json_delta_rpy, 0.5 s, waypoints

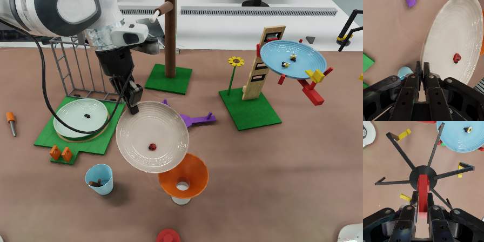R 397 -559 582, 0 0 -100, 94 34 0, 11. L 302 112 265, -22 -18 -96, -70 -65 28, 3. Camera -134 6 728, 65 -4 -76, -2 -100 3

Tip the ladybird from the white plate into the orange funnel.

{"right": {"position": {"x": -0.3, "y": -0.1, "z": 0.0}, "grip": 0.00}, "left": {"position": {"x": -14.5, "y": -19.8, "z": 26.4}, "rotation": {"roll": 7.5, "pitch": -9.2, "yaw": -0.8}, "grip": 0.00}}
